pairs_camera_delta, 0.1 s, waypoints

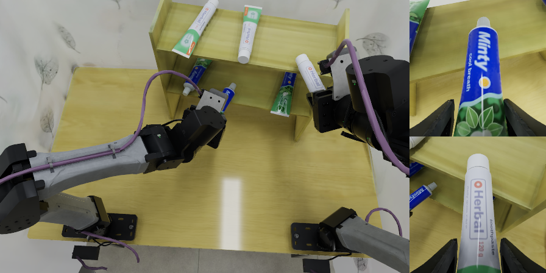R 227 -81 590, -15 -40 90, 97 -26 5, 36. L 24 -55 771, 38 -44 81, 89 41 -19, 41. Camera 893, -2 -41 -91

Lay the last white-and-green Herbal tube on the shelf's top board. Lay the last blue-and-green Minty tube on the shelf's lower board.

R: position x=-12 y=-71 z=+21 rotation rx=+3.8 ry=+3.7 rz=+14.4 grip=-6 | L: position x=+41 y=-53 z=+24 rotation rx=+1.2 ry=+2.2 rz=-0.1 grip=-6
